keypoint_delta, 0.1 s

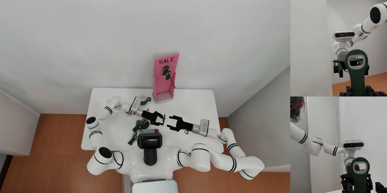R 144 1010 339, -95 7 31, 31 0 95, 51. L 97 1039 354, 93 8 -36, -36 5 -93, 34. Camera 1411, -1 89 46, 100 1 0

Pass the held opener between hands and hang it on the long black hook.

R496501501503500507499500493 L500500500512499531487502468
